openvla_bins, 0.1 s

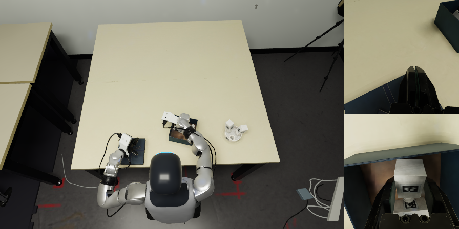R 34 74 1219, -14 28 95, 33 -89 31, 34. L -192 134 1132, 49 -48 73, 84 47 -26, 0. Camera 1171, -1 -46 -89

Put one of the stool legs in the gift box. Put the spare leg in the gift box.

129 128 128 128 128 129 142 128 128 128 128 128 128 0
